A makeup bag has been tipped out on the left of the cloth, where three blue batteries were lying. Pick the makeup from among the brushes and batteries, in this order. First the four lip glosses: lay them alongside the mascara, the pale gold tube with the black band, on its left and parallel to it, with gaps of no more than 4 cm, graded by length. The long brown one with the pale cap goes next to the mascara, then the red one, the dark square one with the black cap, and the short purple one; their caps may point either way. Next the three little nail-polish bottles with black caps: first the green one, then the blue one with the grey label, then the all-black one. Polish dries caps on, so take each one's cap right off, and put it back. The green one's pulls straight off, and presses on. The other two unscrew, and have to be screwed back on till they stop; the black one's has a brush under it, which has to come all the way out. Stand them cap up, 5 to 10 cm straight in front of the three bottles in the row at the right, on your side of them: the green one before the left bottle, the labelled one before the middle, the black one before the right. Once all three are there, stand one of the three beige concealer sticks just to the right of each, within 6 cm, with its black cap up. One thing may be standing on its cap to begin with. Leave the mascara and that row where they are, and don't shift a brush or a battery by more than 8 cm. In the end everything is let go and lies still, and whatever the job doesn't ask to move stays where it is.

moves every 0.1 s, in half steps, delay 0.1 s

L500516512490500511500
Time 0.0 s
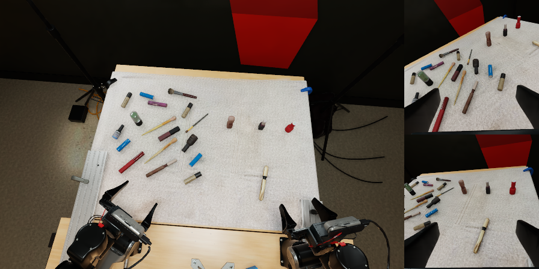C569 R571669262477542588597516518100 L459671269546543578579519442100

L501530522481498521500
L501544533471500530500
L501546536469500534500
L500544538467502534500
L505542537467504532500
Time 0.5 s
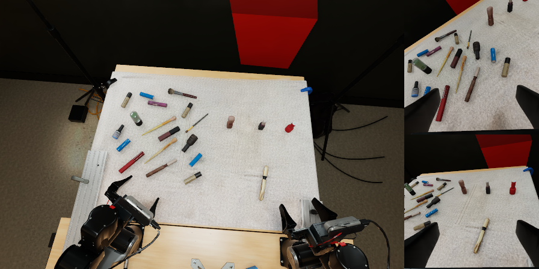C569 R571669262477542588597516518100 L459679274537562569576522439100

L505542537465506529484
L502542539465506529484
L500544540463508529474
L500546540463510529481
L502550543463512529472
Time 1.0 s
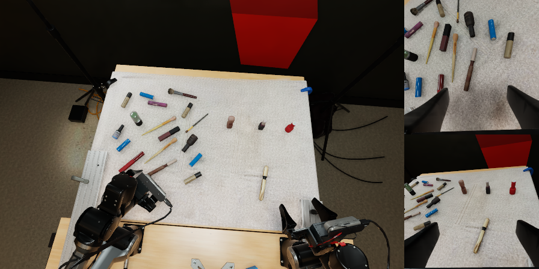C569 R571669262477542588597516518100 L460689281524584548569520430072

L502552543464512527480
L501554547464514525476
L501556547464516523485
L501538533475512517493
L502534529478512513500
